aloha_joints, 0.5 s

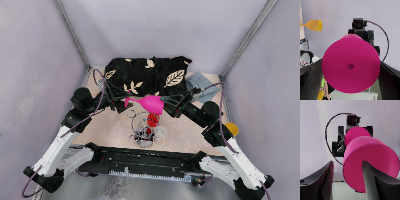R joints 42 46 61 -14 -13 89, 173 -68 447, 59 81 2, 0 3 -100, 44. L joints -23 46 59 -16 35 -88, 187 87 422, 53 -85 -4, 1 -4 100, 77. Camera -179 -30 1000, 54 3 -84, 8 -100 1
[-0.402, 0.800, 1.031, -0.271, 0.613, -1.538, 0.87, 0.732, 0.796, 1.062, -0.250, -0.219, 1.554, 0.50]

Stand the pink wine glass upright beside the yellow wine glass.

[-0.403, 0.797, 1.032, -0.263, 0.613, -1.540, 0.69, 0.783, 0.821, 1.084, -0.249, -0.151, 1.563, 0.50]
